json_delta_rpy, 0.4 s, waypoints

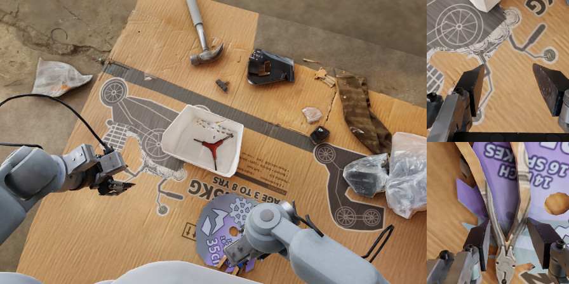R 247 -36 13, -1 4 -100, 66 75 3, 39. L 317 298 127, 32 -38 -86, -77 -64 -1, 49. Camera 97 22 1197, 32 9 -94, 26 -97 0

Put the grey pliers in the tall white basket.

{"right": {"position": {"x": -0.1, "y": -0.1, "z": -0.1}, "rotation": {"roll": 0.0, "pitch": 0.1, "yaw": -0.1}, "grip": 0.00}, "left": {"position": {"x": 0.1, "y": 0.0, "z": 0.0}, "grip": 0.50}}
